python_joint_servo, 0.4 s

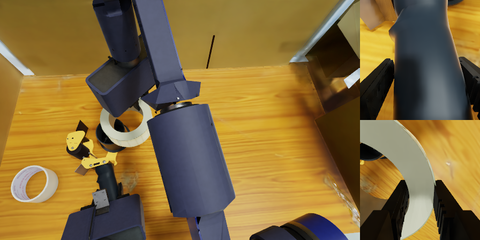R joints -13 106 85 -57 -7 107 -33, 612 -134 149, 0 0 -100, 71 -70 0, 19. L joints 11 109 15 -70 -12 95 -113, 434 -42 32, 70 14 -70, 21 -98 1, 47. Camera 377 -190 575, 40 -7 -92, -8 -100 4
right.servo_j([-0.218, 1.847, 1.492, -0.991, -0.125, 1.873, -0.575])
right.gripper.move(0.019)
left.servo_j([0.192, 1.910, 0.270, -1.218, -0.217, 1.663, -1.977])
left.gripper.move(0.047)

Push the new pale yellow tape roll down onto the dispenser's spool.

right.servo_j([-0.189, 1.905, 1.502, -0.832, -0.154, 1.751, -0.512])
right.gripper.move(0.000)
left.gripper.move(0.002)
